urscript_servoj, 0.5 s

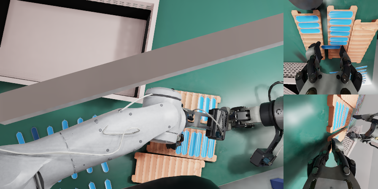R joints -73 -26 37 -82 -153 20 -43, 275 -239 21, 13 80 -58, 9 58 81, 0. L joints 27 -93 5 -72 44 -30 -59, 274 -128 44, -8 -22 -97, -93 36 -1, 56. Camera 205 -17 1186, 15 -4 -99, -23 -97 0
servoj([-1.2801, -0.4517, 0.6477, -1.4231, -2.6693, 0.3522, -0.7589]) # right
rq_move(255) # right
servoj([0.4732, -1.6163, 0.0881, -1.2550, 0.7658, -0.5314, -1.0266]) # left
rq_move(137) # left

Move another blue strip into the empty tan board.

servoj([-1.2801, -0.4511, 0.6476, -1.4243, -2.6693, 0.3506, -0.7584]) # right
servoj([0.4889, -1.5766, 0.1045, -1.3212, 0.7720, -0.5073, -1.0425]) # left
rq_move(150) # left
